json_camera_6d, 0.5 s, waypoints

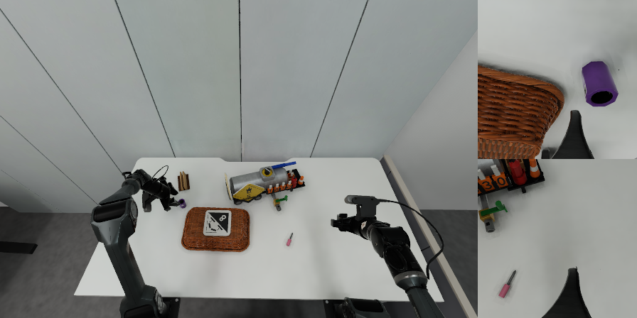R 370 200 732, 6 3 100, 100 5 -7, 60. L -286 180 991, 42 47 78, -32 -72 61, 53. Camera 955, -2 -63 -77
{"right": {"position": [0.370, 0.200, 0.732], "rotation": [0.049, -0.998, 0.028, 0.997, 0.047, -0.065], "gripper": 0.060}, "left": {"position": [-0.286, 0.180, 0.991], "rotation": [-0.848, 0.507, 0.153, -0.321, -0.722, 0.613], "gripper": 0.053}}

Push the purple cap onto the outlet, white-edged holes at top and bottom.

{"right": {"position": [0.369, 0.200, 0.732], "rotation": [0.042, -0.999, 0.018, 0.998, 0.041, -0.055], "gripper": 0.060}, "left": {"position": [-0.269, 0.200, 1.026], "rotation": [-0.846, 0.513, 0.148, -0.329, -0.720, 0.611], "gripper": 0.052}}
